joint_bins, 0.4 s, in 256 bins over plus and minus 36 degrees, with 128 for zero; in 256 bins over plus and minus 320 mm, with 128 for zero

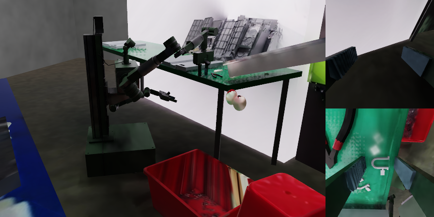R joints 39 71 -15 -57 121 109 101, 580 -290 805, 1 0 -100, -89 -46 -1, 53. L joints -67 -86 104 -138 18 49 -15, 543 397 398, 92 -2 -38, -2 -100 0, 86. Torso joints 233. Base. Camera -44 -2124 1253, 17 92 -34, 98 -18 0

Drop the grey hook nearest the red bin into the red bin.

127 126 128 125 129 127 130 70 128 128 128 128 128 128 128 255 128 128 128 127
